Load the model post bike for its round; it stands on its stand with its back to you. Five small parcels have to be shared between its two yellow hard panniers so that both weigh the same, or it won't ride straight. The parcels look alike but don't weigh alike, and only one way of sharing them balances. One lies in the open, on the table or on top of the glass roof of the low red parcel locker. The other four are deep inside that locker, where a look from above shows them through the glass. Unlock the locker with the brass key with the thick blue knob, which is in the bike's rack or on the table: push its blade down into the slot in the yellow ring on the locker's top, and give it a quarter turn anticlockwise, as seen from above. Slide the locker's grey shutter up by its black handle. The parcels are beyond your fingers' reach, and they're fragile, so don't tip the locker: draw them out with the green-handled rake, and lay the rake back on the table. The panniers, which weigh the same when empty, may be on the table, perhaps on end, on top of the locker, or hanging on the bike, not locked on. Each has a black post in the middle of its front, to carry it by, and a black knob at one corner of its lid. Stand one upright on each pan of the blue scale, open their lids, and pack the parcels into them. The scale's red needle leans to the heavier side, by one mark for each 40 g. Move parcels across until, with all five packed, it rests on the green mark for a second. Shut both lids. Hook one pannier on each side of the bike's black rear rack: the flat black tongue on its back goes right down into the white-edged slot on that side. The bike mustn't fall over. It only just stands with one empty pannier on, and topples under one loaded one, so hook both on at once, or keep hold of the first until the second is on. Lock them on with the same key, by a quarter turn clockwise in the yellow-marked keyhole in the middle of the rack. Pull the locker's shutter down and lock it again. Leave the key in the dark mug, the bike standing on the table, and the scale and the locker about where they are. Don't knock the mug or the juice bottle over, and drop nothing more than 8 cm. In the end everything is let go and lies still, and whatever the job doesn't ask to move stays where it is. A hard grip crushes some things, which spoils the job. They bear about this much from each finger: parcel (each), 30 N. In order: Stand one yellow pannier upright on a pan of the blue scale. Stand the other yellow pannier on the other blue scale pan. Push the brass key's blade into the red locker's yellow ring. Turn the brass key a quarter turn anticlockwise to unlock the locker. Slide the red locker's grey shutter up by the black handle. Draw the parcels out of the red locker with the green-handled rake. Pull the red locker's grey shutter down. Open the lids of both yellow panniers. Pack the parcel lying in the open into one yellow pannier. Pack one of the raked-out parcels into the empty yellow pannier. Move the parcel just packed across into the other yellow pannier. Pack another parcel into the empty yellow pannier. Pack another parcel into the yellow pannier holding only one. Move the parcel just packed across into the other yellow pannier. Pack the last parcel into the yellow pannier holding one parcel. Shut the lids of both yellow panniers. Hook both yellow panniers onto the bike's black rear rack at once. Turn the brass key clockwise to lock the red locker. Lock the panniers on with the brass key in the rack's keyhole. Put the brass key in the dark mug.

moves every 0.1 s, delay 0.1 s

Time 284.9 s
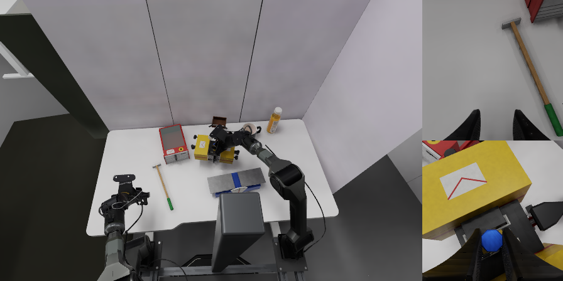C557 R503736396453581534561502579018 L419729334498585552600500505028

R501502501500521499490
R501502501500520500490
R501503501500520500490
R501502501500520500490
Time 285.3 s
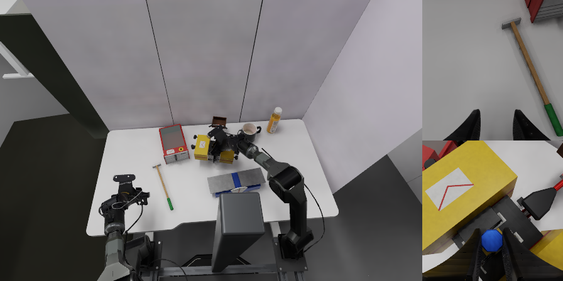C557 R503736396462581544577502563017 L419729334498585552600500505028

R501502501500521500490
R502503501500521500490
R502502501500520500490
R502502501500520499490
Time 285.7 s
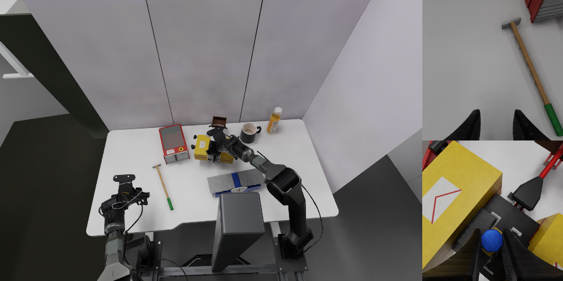C557 R504736396472581551590502545017 L419729334498585552600500505028

R502503501500521499490
R503503501499521499490
R503502501499521499490
R503502501499521499490
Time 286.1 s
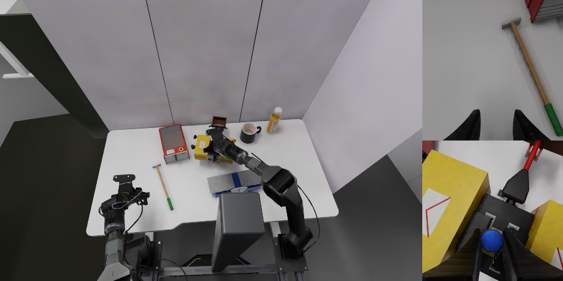C557 R504736396484581556597502524017 L419729334498585552600500505028

R503503501500521499490
R503503500500521499490
R503502500500521499490
R503502500500521499490
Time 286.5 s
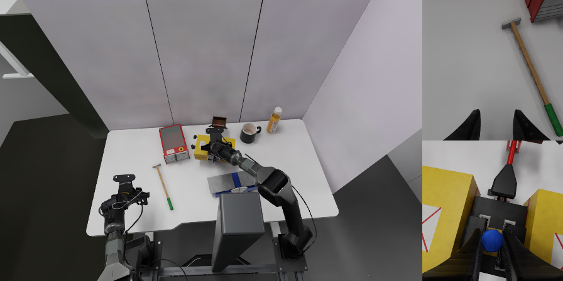C557 R504736396497582558600502502017 L419729334498585552600500505028

R503502500500519499490
R503502500500517499490
R503502500500515499490
R503502500500514499490
